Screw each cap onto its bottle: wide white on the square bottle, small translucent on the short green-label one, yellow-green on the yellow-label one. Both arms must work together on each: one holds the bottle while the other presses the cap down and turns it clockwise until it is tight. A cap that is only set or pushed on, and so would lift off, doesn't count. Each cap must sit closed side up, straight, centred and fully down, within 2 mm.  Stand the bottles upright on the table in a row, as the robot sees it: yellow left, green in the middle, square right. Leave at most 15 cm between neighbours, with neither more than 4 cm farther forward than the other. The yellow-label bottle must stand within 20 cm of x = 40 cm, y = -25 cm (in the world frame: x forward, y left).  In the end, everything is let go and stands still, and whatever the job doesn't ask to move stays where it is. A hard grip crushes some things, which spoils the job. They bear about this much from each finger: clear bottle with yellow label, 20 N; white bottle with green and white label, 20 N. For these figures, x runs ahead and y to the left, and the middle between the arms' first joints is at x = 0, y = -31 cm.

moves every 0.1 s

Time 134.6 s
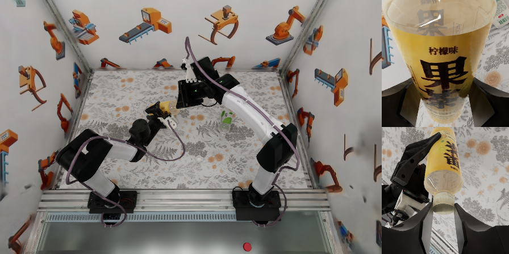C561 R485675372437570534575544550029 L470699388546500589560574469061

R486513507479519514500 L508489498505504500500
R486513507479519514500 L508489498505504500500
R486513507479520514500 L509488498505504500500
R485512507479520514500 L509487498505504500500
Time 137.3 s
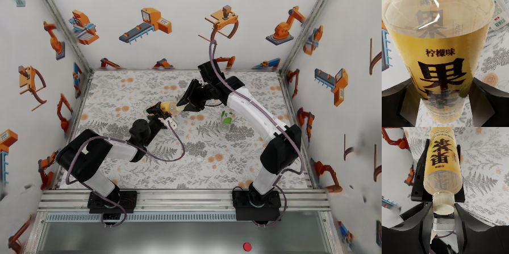C561 R487675373437571532571569486029 L471699387548500588559574467061

R500501502500500500524 L503489500505501500500
R500502502500501500524 L503490500504501500500
R500502503500501500513 L500493502
R500502502 L488499508499494499500
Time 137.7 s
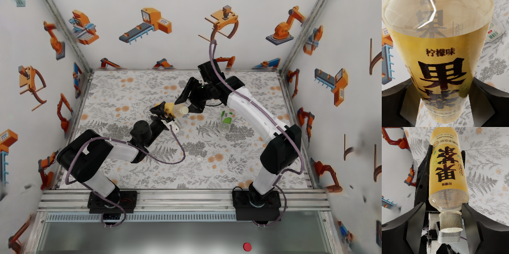C561 R487675373437571532571569486052 L476695385555496583555577467061

R500502502 L484502510498492499500
R500502502 L484502510497492499500
R510492497500501500505 L480506512497492498500
R519482493500501500505 L476510515497492498500
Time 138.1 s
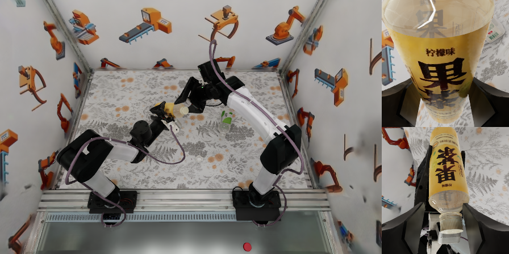C561 R487675373437571532571569486056 L477694384556494582555577468061

R527473487501499499500 L473514517497492498500
R535464482502497499500 L470522519495492499500
R534468480507492497500 L468525524491492496500
R529479480509487494500 L468525528488493492500
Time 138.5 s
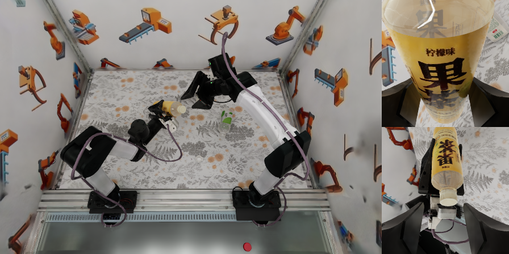C561 R495666372437569535571570491057 L473696388557493582556577468061

R524492482511483491500 L469522536484494485500
R521499486512481490500 L471519542481495480500
R522500487514481489500 L473517544478496477500
R522498488515480490500 L473520543476497476500
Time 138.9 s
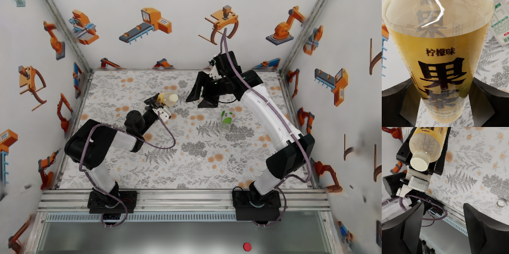C561 R499666371437570534577563512057 L469695399556490582567564462061

R522495488516480490500 L474528542473498476500
R522493488517480490500 L474535541470498476500
R522492488517480491500 L473538541468498476500
R522492488517479491500 L472537541468498475500
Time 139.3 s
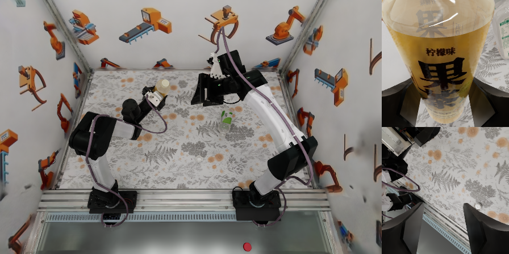C561 R503665370438570535578552535057 L465696411559490580575543450061

R522493488517479491500 L472537540468498475500
R521494488517479490500 L471539539468497475500
R516494488512484493500 L475538527472496482500
R512495488507490495500 L476541522475495484500
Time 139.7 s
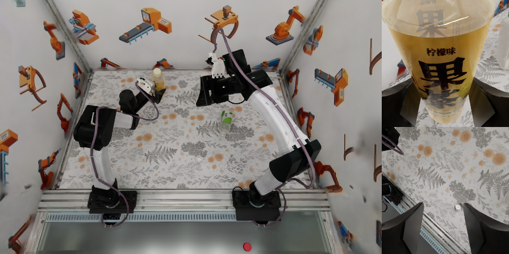C561 R507665369437569535574539555057 L463699421561491579578521441061

R509496489503494498500 L477544519477495486500
R508496490501496499500 L475543520479494488500
R507496490 L473540517482492491500
R507496489 L474533513486491493500
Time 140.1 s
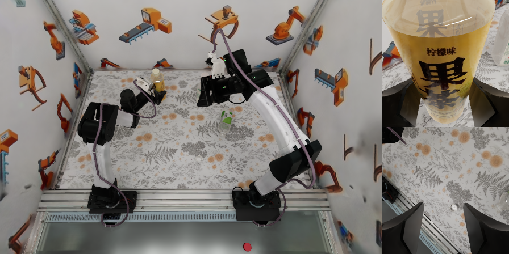C561 R508665369437569535573537558057 L463706423563495578578509437061

R506496489 L475530512488491494500
R506496489 L475529512489491495500
R506496489 L475527512490491495500
R506496489 L474526513490490495500
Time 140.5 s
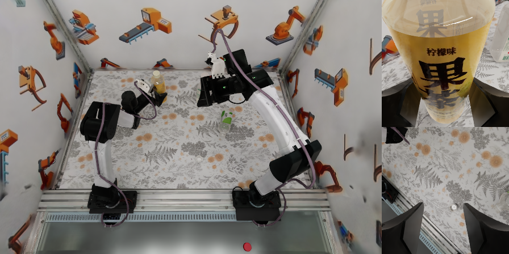C561 R508665369437569535573537558057 L463710423564496577577506436061

R506496489 L473526513491490495500
R505496491 L473524513491490496500
R504498494 L473522513491490496500
R502501497 L473519512491490496500
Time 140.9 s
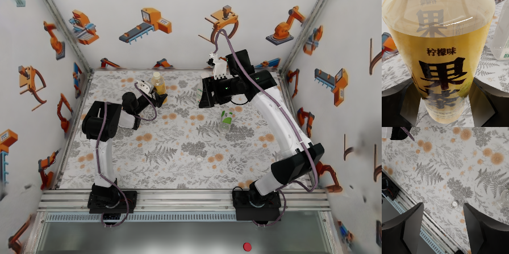C561 R509663366436569534572537559057 L463712423564496577577506436061

R501502499 L473517512491490496500
L473518512490490496500
L473519512490490496500
L473519512490490496500
L473519512490490496500
L473519512490489496500
L473520512490489496500
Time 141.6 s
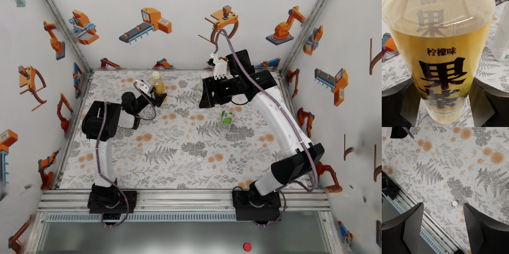C561 R509663366436569534572537559057 L462712424563496577577505437061

L477518510491491497500
L481517508492492497500
L482515508492492498500
L482515508492492498500
L482515508492492498500
L482515508492492498500
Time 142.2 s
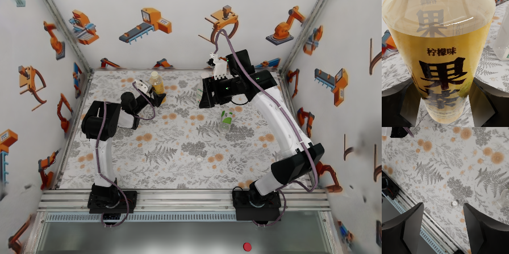C561 R509663366436569534572537559057 L461713424563496578578503437061

L482515508492492498500
L484515507493492498500
L489514505494494499500
L495511502495497499500
